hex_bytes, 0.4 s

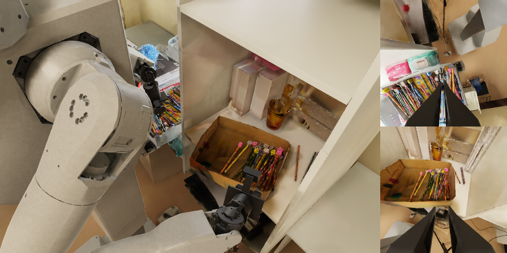R 184 711 397, 47 50 73, 86 -9 -50, 26. L -136 796 802, 13 98 -14, -94 8 -34, 6. Camera 1053, 0 73 68, 100 0 0

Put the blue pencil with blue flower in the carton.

800800800800800800B20A139167E680E8DD968FFF
